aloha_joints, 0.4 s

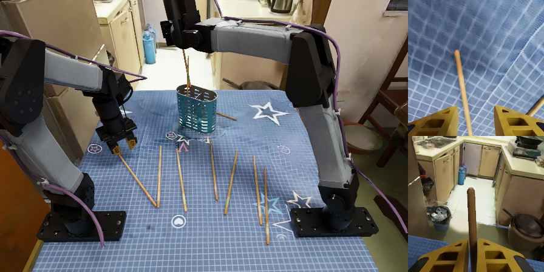R joints 51 120 115 -8 43 2, 458 80 350, 98 13 -17, 15 -98 13, 4. L joints -11 83 48 -50 3 -44, 233 255 60, 6 -6 -100, 54 -84 8, 26. Camera -319 21 582, 76 -2 -65, -2 -100 0
[-0.198, 1.454, 0.831, -0.878, 0.051, -0.771, 0.28, 0.891, 2.100, 2.006, -0.140, 0.753, 0.033, 0.04]

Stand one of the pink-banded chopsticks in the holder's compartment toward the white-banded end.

[-0.196, 1.471, 0.836, -0.937, 0.007, -0.799, 0.29, 0.890, 2.084, 2.006, -0.049, 0.755, 0.010, 0.00]
